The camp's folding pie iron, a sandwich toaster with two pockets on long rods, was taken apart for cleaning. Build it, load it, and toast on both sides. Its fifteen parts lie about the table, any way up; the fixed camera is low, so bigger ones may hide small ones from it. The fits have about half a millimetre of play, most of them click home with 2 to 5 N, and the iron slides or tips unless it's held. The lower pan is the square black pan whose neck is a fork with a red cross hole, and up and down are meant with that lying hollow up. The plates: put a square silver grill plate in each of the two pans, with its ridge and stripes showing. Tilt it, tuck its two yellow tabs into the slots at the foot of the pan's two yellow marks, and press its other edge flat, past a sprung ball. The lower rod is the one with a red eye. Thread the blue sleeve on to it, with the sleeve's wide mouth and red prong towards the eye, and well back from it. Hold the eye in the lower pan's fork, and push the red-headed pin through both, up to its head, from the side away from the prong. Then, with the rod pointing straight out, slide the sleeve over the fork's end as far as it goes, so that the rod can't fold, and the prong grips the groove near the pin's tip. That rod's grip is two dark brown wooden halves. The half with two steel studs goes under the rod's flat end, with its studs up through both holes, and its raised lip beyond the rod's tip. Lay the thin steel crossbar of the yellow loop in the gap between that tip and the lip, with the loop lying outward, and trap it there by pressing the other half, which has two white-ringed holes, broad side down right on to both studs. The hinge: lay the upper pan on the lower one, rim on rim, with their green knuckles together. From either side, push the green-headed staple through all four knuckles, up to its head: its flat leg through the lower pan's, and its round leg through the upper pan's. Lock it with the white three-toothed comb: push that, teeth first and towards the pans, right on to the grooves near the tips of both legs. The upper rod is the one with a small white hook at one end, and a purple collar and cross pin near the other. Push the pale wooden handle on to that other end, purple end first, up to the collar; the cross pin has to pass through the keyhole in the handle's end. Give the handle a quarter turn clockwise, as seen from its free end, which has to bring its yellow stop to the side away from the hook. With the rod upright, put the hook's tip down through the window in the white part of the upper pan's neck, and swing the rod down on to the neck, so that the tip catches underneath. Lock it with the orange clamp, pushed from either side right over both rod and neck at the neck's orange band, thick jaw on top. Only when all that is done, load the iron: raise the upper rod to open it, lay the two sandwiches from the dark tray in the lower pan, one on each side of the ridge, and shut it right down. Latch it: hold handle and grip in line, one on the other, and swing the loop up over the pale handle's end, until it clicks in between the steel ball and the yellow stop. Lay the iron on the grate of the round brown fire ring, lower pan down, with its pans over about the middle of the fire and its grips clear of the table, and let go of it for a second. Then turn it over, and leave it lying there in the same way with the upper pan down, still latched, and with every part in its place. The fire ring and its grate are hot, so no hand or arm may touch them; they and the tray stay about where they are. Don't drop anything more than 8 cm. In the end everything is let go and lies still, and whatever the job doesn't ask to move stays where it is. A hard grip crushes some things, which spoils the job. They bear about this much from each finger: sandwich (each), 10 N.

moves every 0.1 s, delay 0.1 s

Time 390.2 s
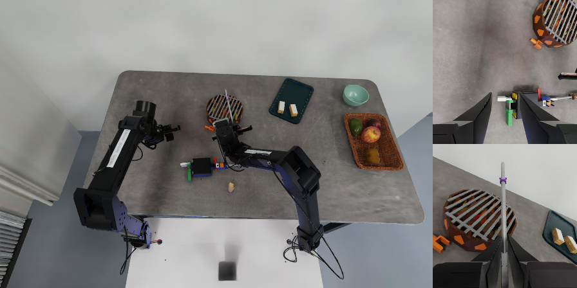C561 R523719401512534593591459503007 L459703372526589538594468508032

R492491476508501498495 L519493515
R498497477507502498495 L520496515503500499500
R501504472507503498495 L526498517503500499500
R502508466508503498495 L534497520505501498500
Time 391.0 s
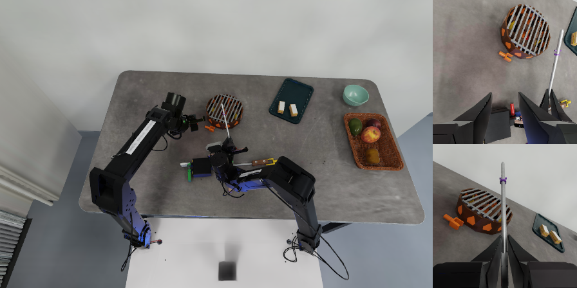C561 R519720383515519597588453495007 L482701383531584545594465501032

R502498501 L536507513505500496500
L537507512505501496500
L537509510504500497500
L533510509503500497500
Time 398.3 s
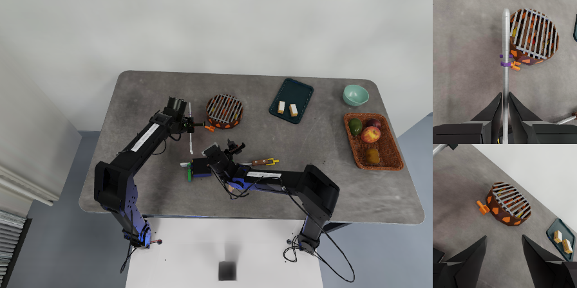C561 R512715372495544590579447531046 L477708388526581552597477488006

R497508489488491497500 L468495481498502504494
R497506489488492497500 L470495482498502504494
R498506487488492497500 L471496480498502503494
R499506484487492497500 L470497477497502503494
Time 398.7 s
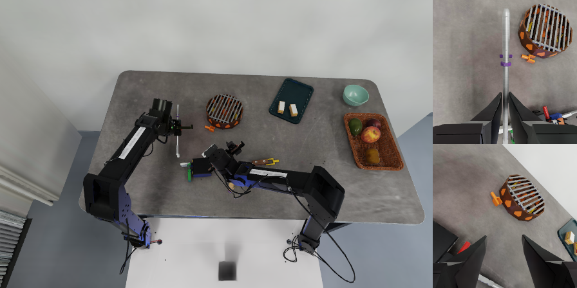C561 R511717368488556582574450545046 L465706383522583551598482488006

R500506485488492498500 L472497478498501503494
R502506481486492498500 L486498486
R503506476483491497500 L497499493
R505505471481491497500 L501500496
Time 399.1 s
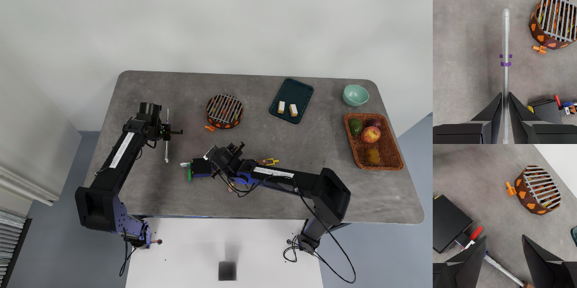C561 R511719362482569570567456560046 L457705377518585549598486487006

R507504469480491497500 L501500496
R510503466479492497500 L501499497
R512501464479492498500 L501498497
R513500462479493498500 L500499498
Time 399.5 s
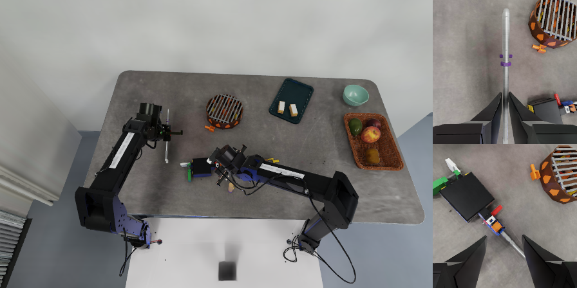C561 R514720351478584550559471575046 L457705377519585549598486487006

R514499461479493498500
R514506461479494498500
R513511464481495499500
R509512473485497499500
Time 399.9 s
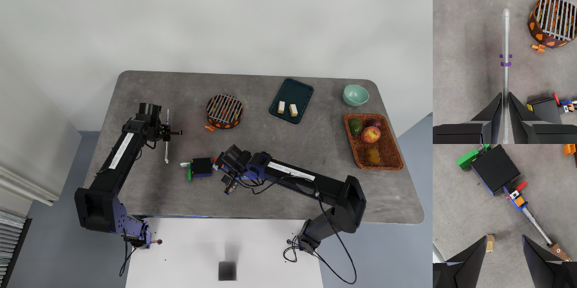C561 R519720338477594526553490584046 L457705376520585549598485487006

R505514484491498500500
R502516492496499500500
R501516495
R499513497498499500500
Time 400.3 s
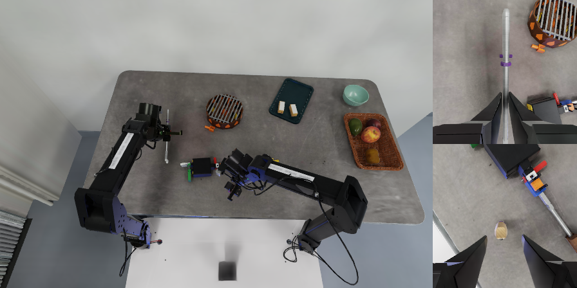C561 R521726333477596516551498586046 L457705376520585549598485487006

R498511498
R498509498
R499508497
R500508497
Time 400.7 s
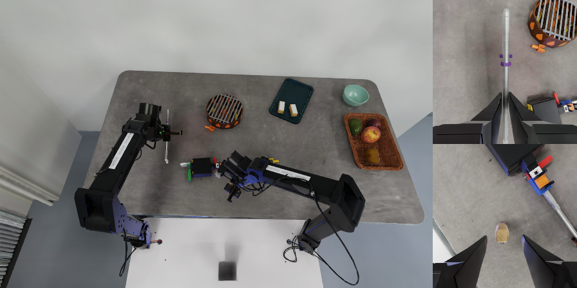C561 R521730333478596515551498586046 L457705376520585549598485487006

R500509497498499501500
R499507497
R499504498
R499501498
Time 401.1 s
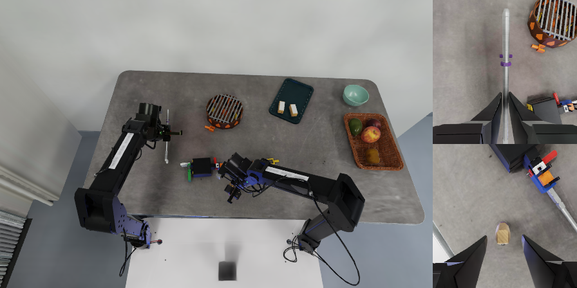C561 R521732332477596514551499586046 L457705376520585549598485487006

R499501498
R500501498
R500501498
hold
hold
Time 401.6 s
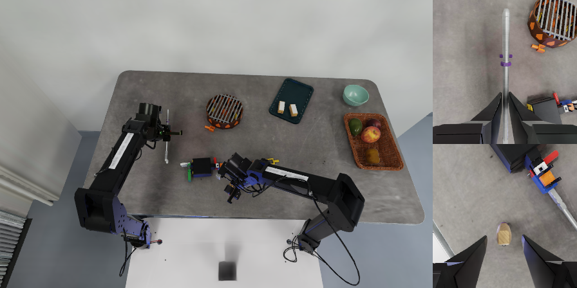C561 R521732332476596514551500586046 L457705376520585549598485487006

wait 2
R499506500
R498511501499499499500
R497512502
R497509502
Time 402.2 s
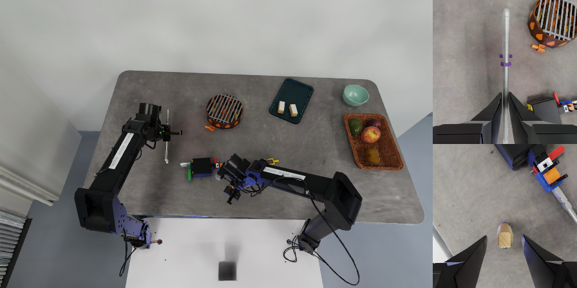C561 R521735332478597512550501586046 L457705376520585549598485487006

R497507502501499500500
R497506502
R497506502
R497507501
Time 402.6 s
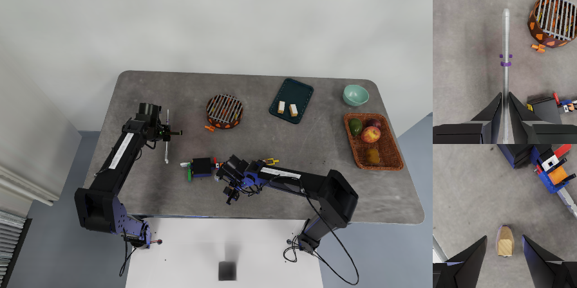C561 R520739332478597512550501587046 L457705376520585549598485487006

R498505501
R498502501500500500460
R498500501500500500460
R499499501500500500467
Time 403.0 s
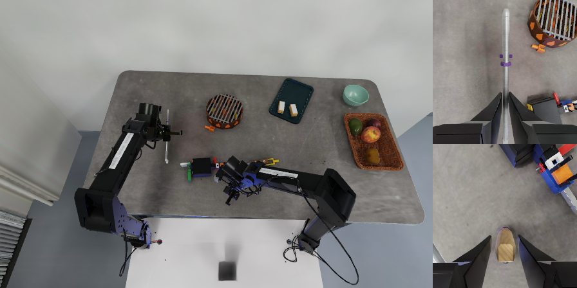C561 R520740332478597512550501587027 L457705376520585549598485487006

R499499501501500500482
R499499501501500500482
R499499501500500501482
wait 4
R499489502500501501490 L515499496503507502494
R498478504499503503490 L529499492507513503494
R498468507496506506490 L538497490510517503494
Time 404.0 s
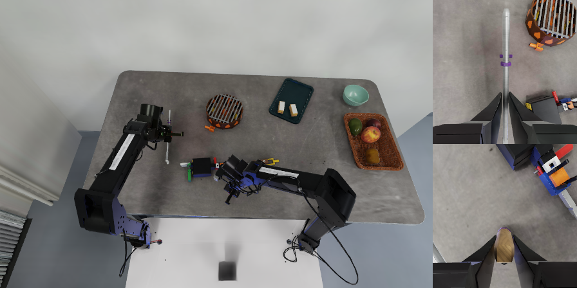C561 R519738333477596512550501587020 L460705375521585549597486482006

R500465508494508508490 L537496491511517503494
R501478504495506505490 L523496496508511503494
R502478504494507506490 L521497494508510503494
R502473506492508509490 L524497491509512503494
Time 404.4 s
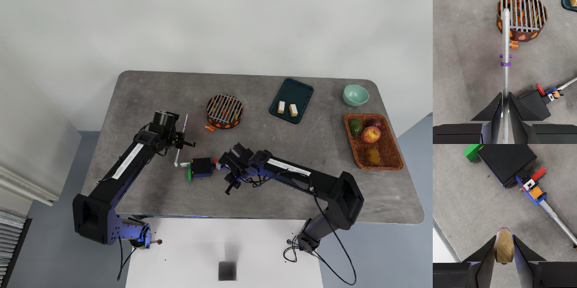C561 R518726337469595511556509583020 L472704371529580553592492463006

R501473507494508509490 L523497491508511502494
R501472506494508509490 L523497492509511501494
R502470505493508509490 L525499489510512501494
R502471505494508509490 L523498490509511501494
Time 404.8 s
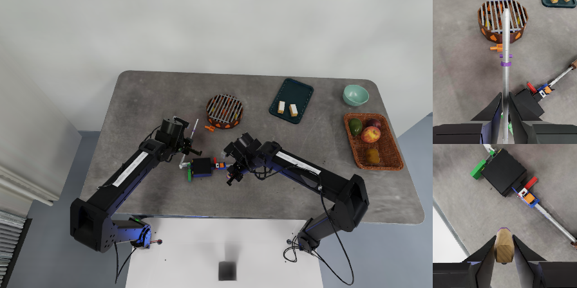C561 R518716340459591508562521576020 L481705366535576555586497449006

R504470505494508509490 L522499489509511501494
R506468504493508510490 L523502487509511501494
R505468504494507510490 L522502487509511501494
R506467503494507510490 L522503486509511500494
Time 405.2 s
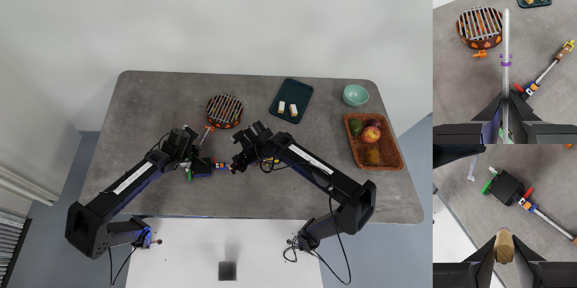C561 R520704343448585507565534568020 L490706360543571556577504437006

R507466502493507511490 L523504484510511500494
R506468501494507511490 L521504484509511500494
R504472499494506510490 L520503483510511499494
R502476497495506509490 L519503482511511499494
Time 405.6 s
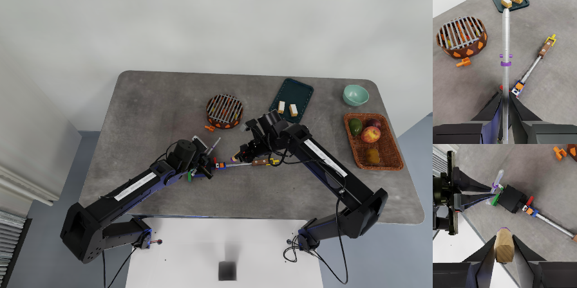C561 R523691345438578508566546559020 L497709353550566556567511427006

R501479497495505509490 L518503482510510499494
R500487498497503506490 L511500491507505499494
R499495499498501503490 L508499493505504499494
L507500492505504499494
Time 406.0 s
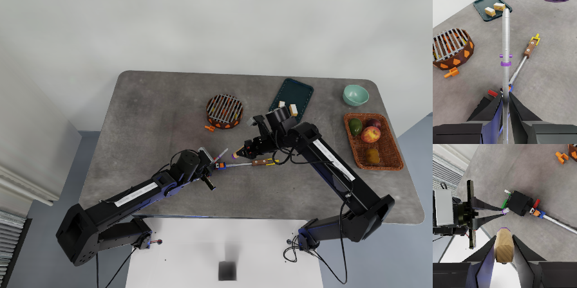C561 R523685345432573508565554554020 L502711347557561555559517421006

L508501490505505499494
L507500492505504499494
L506498494504504498494
L505498495504503498494
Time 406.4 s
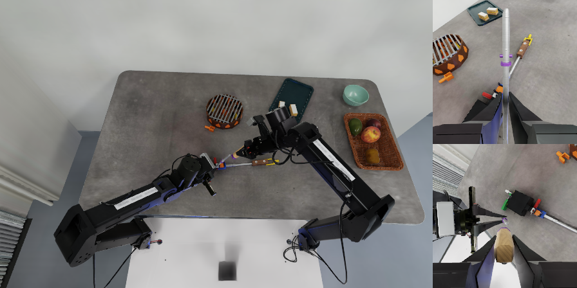C561 R523685345432573508564555553020 L504712343560558554554520418006

L506499494504503499494
L506499494503503499494
L505499496503502499494
L503498498
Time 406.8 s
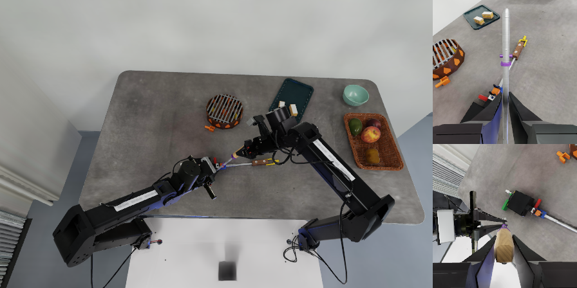C561 R523685345431572508564555553020 L506713341563556554551522417006

L502498500
L501497501
L501498501
L501498501
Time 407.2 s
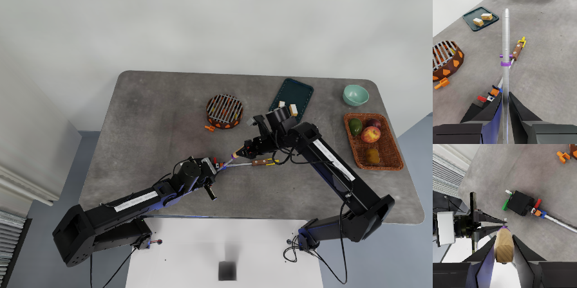C561 R523685345431572508564555553020 L506713341563556554551523417006

L501498501
hold
hold
hold
hold
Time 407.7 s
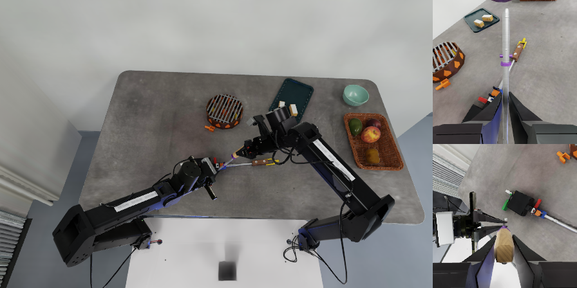C561 R523685345431572508564555553020 L507712341564555554551523417006

R501501498501498500490
R502503497503495501490
R501504497503496501490
R499504498502497500490
R498502499
R499501499
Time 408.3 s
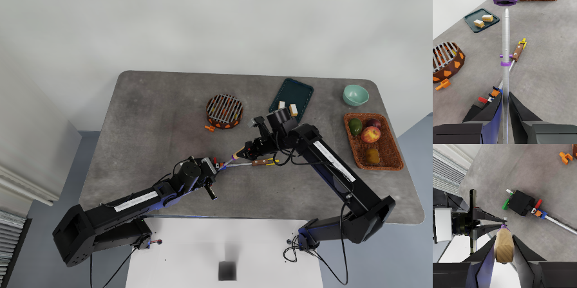C561 R523686344430571507562555556020 L507712341564555554551523417006

hold
hold
hold
hold
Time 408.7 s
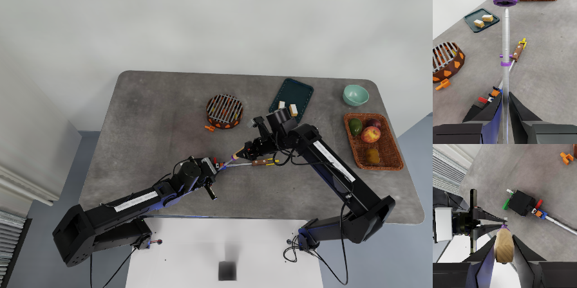C561 R523686344430571507562554557020 L507712341564555554551523417006

hold
hold
R499503499
R499504499
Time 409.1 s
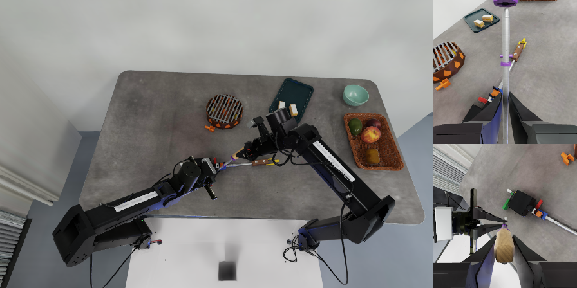C561 R523686344430572507561554558020 L507712341564555554551523417006

R498504500
R498503501
R498503500
R498503500
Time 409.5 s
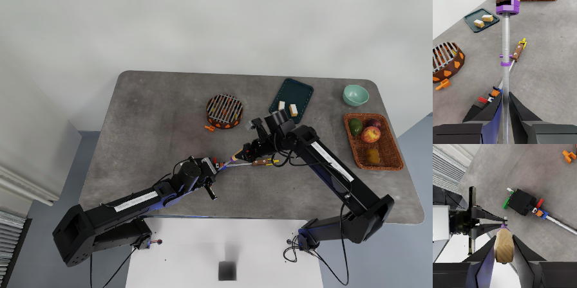C561 R522688343431572506561554558020 L507712341564555554551523417006

hold
hold
hold
hold
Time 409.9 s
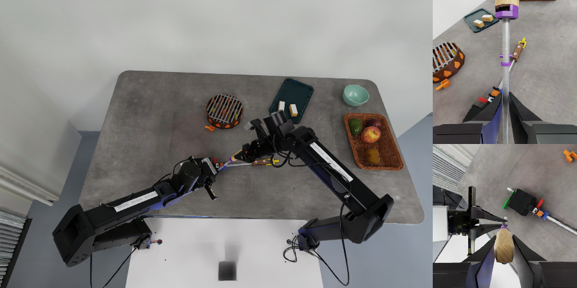C561 R521688343431572506561554558020 L507712341564555554551523417006

R498503500
R495507499
R493509499499501500490
R493509499
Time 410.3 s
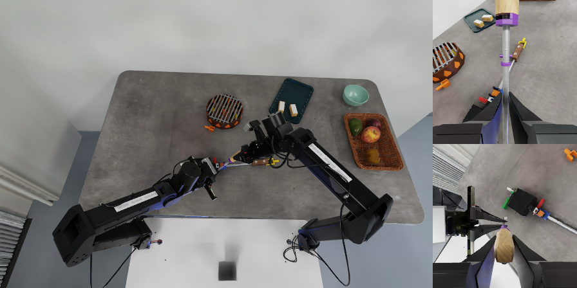C561 R520690343431572507561554558020 L507712341564555554551524417006

R493509499
R493509499500501500490
R495506499
R496506499
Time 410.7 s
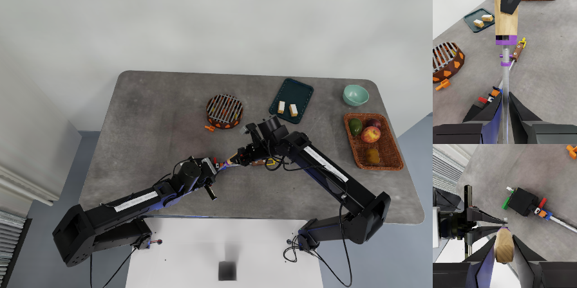C561 R518693343431572507562554557020 L506712341563555554551524417006

R495506499
R495507498499501500490 L501498500
R495505498 L502497500
R496504498 L503495500
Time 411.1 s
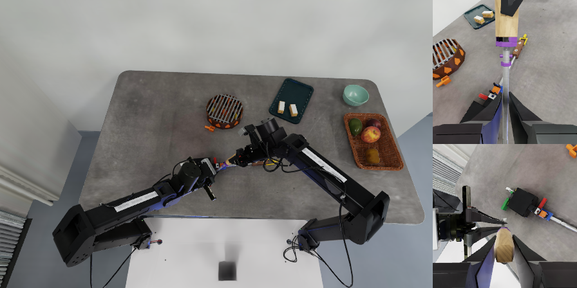C561 R517695342431572508563554556020 L505714341562557555551524417006

R496505498 L504494500
R495506498 L504494500
R495506498 L504494500
R496505498 L505494500501502497494
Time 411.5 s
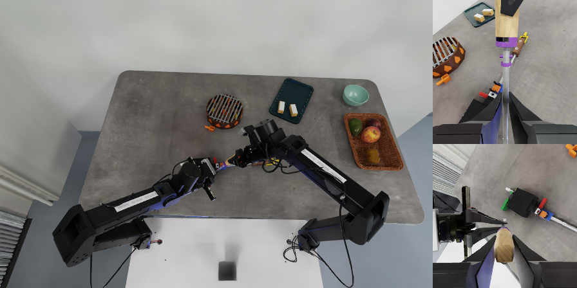C561 R517695342431572509563554555020 L505714341561558555551524418006

R496504498 L505494500501502497494
R496504498 L505493500501502497494
R496504498 L505494499501502497494
R496504498 L505494499501502497494
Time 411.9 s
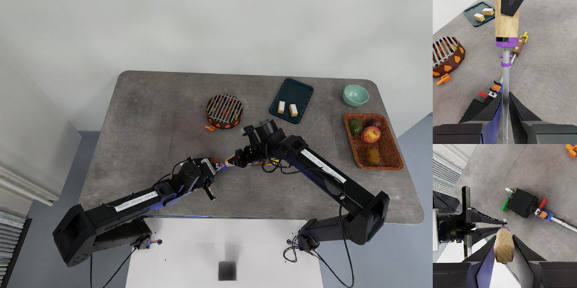C561 R516695343431572509563554555020 L505714341561558555551524418006

R496504498 L505494499501502498494
R497505498 L504495499
R498504499 L499503499
R499503499 L497505498
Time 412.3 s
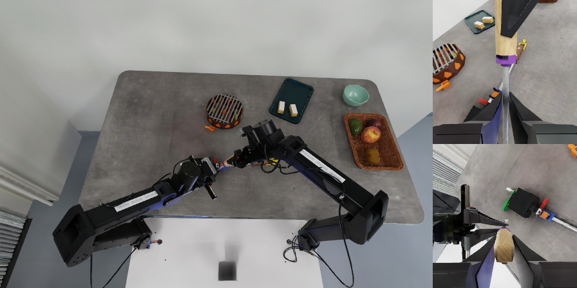C561 R516696342431572509563554556020 L507712341564554554551523417007

R500502499 L498504499
L498504499
L498503499
L498503500
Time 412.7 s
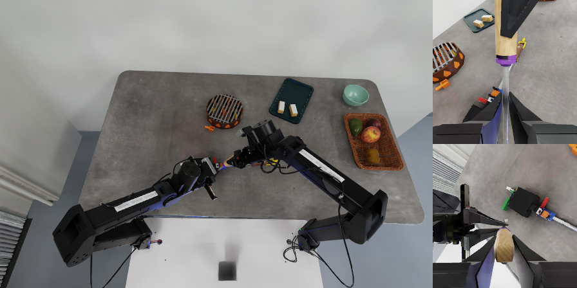C561 R515696342431572508563554556020 L507712341564555554550523417007

L498502500
L498502500
L498502500
L499502500
L499502500
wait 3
R500500500495506499490
R500500500491513498490
R499500500488517497490
R499499500487519497490
R500499500486519497490
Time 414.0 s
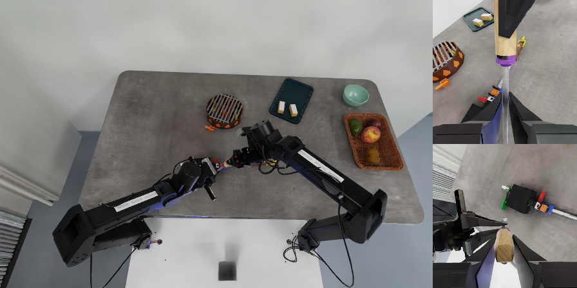C561 R515697342434575510571557541020 L506713341563556554550524417006

R500499500486519497490
R500499500486519497490
R499499500487519497490
R500499500487519497490
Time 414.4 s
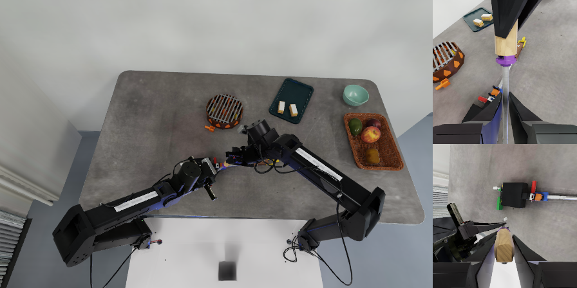C561 R515697342440579512580559514020 L506713341563555554550524417006

R500499500486519498490
R500499500486519498490
R500500500486519497490
R500499500487519497490
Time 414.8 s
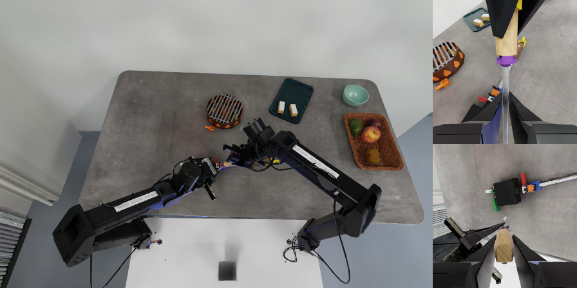C561 R515697342446584511582555483020 L506713341563555554550524417006

R500499500487519497490
R500500500487519497490
R500500500486519497490
R500500500486519497490
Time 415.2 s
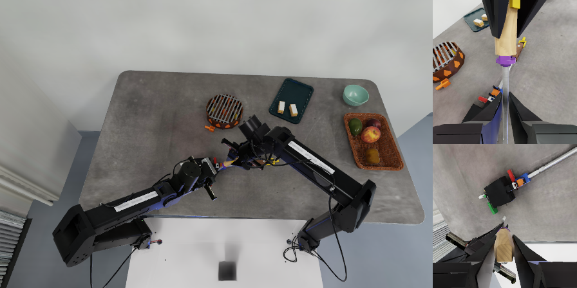C561 R515697342451587510578548461020 L506712341563555554550524417006

R500500500487519497490
R500500499487519497490
R500500499487519497490
R500500499486519497490
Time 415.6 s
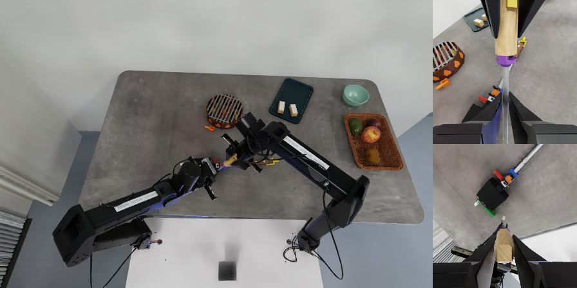C561 R515697342457590505567536435020 L506712341563555554551523417006

R501500500486519497490
R501500499486519497490
R501500500486519497490
R501500500491513498490
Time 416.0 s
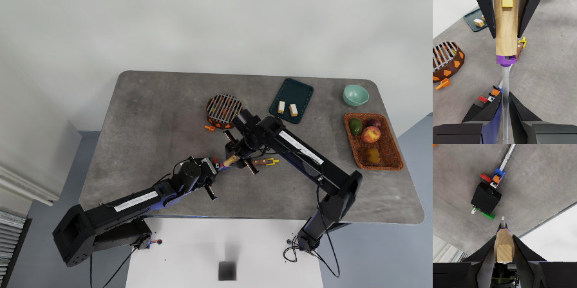C561 R515697342461592501554523419020 L506712341563555554551523417006

R501500500496507499490
R501500500498503500490
hold
hold
